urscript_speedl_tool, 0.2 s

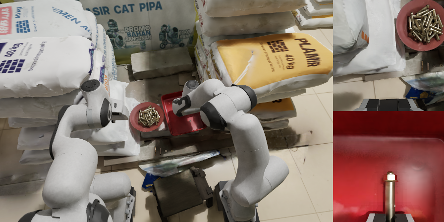R 114 1178 724, -4 99 14, 97 0 26, 9. L -288 879 456, 0 100 0, 100 0 0, 17. Camera 1302, -2 87 50, 100 2 0

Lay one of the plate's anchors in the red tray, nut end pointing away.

speedl(in_tool([-0.001, 0.003, 0.001, 0.00, 0.00, 0.00]), a=5) # right
rq_move(239) # right
speedl(in_tool([0.000, 0.000, 0.000, 0.00, 0.00, 0.00]), a=5) # left
rq_move(196) # left
